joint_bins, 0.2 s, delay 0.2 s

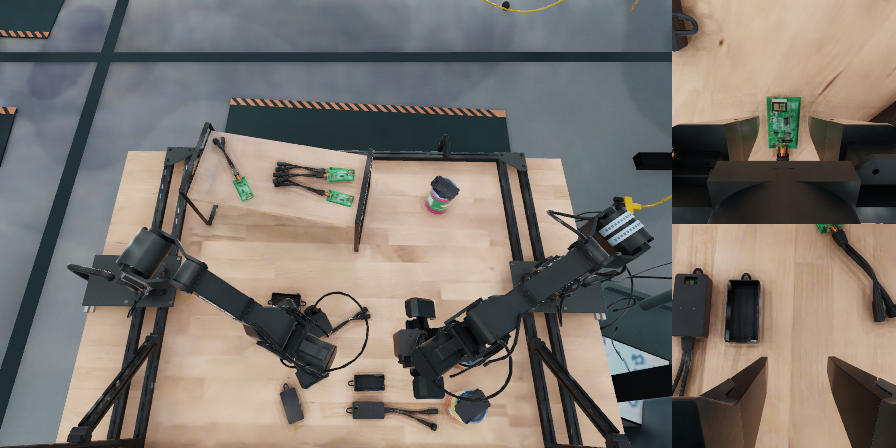R joints 32 95 61 -31 15 26, -163 -114 107, -1 49 -87, 100 4 1, 33. L joints -23 116 73 -38 -10 -53, -136 94 15, 10 -19 -98, 88 48 -1, 44. Camera -301 31 1027, 42 0 -91, 1 -100 1

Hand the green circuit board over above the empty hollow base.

128 128 128 128 128 128 102 118 124 108 157 102 125 141
